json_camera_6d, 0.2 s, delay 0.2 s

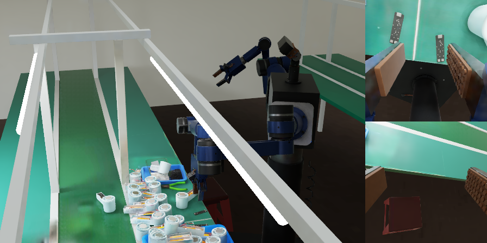R 181 -223 2464, -77 56 32, -18 -66 73, 75. L 65 311 1902, -2 91 41, -38 -38 84, 44. Base. Camera 1104, 0 -93 -37
{"right": {"position": [0.181, -0.223, 2.464], "rotation": [-0.616, -0.499, -0.610, -0.180, -0.664, 0.726], "gripper": 0.075}, "left": {"position": [0.065, 0.311, 1.902], "rotation": [-0.925, 0.135, -0.354, -0.378, -0.383, 0.843], "gripper": 0.044}, "base": [0.000, 0.000, 0.000]}

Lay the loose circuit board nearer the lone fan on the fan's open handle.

{"right": {"position": [0.181, -0.223, 2.464], "rotation": [-0.616, -0.500, -0.609, -0.179, -0.664, 0.726], "gripper": 0.075}, "left": {"position": [0.073, 0.325, 1.947], "rotation": [-0.895, 0.172, -0.412, -0.447, -0.333, 0.830], "gripper": 0.044}, "base": [0.000, 0.000, -0.001]}
